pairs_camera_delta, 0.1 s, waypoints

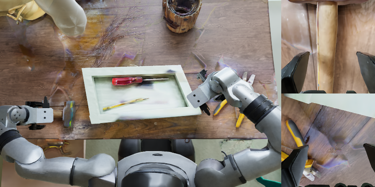R 218 -20 750, 4 8 100, -58 -81 9, 77. L -349 81 832, 20 13 97, -2 99 -13, 62. Camera 858, -6 -12 -99

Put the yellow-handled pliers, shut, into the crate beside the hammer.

R: position x=+20 y=+4 z=+2 rotation rx=-1.5 ry=-1.1 rz=-3.6 grip=+2 | L: position x=+9 y=+0 z=-13 rotation rx=-1.6 ry=-5.1 rz=-13.8 grip=+1
